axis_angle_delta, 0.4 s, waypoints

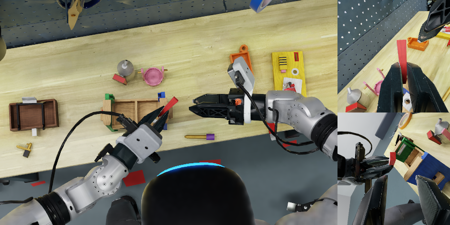R 257 -39 161, 18 96 -23, 51 -29 -81, 33. L 249 28 157, 69 -68 -27, -73 -63 -27, 7. Camera 103 32 1029, 17 -2 -99, -11 -99 0

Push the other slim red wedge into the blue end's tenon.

right position: 0.2 0.7 1.0; rotation: 0.93 0.33 0.18 5.8; gripper: 3.3
left position: 0.0 0.0 0.0; gripper: 0.0
